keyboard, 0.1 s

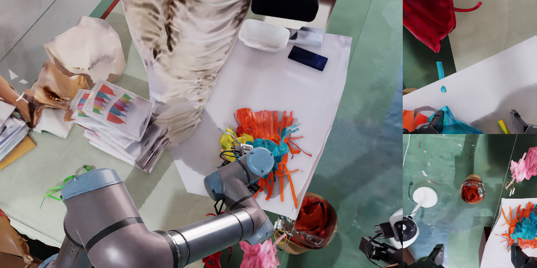R 406 830 171, 17 87 47, -95 1 31, 88. L 110 1231 475, -16 97 18, -77 -23 59, 87. Camera 1255, 0 88 47, 100 0 0

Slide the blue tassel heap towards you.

L> r5
